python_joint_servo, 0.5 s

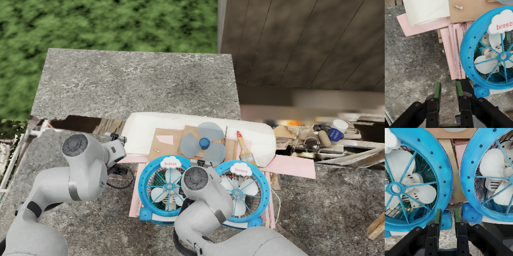R joints 0 -13 47 -148 7 143 48, 325 31 213, 11 -1 -99, -9 -100 0, 22. L joints -4 -32 15 -156 7 133 18, 384 347 287, 13 -3 -99, -18 -98 1, 26. Camera 76 32 1209, 49 3 -87, 6 -100 0
right.servo_j([-0.006, -0.225, 0.822, -2.581, 0.127, 2.489, 0.831])
right.gripper.move(0.022)
left.servo_j([-0.061, -0.554, 0.266, -2.728, 0.120, 2.314, 0.313])
left.gripper.move(0.026)

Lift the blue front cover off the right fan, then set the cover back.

right.servo_j([0.046, -0.392, 0.613, -2.733, 0.281, 2.430, 0.576])
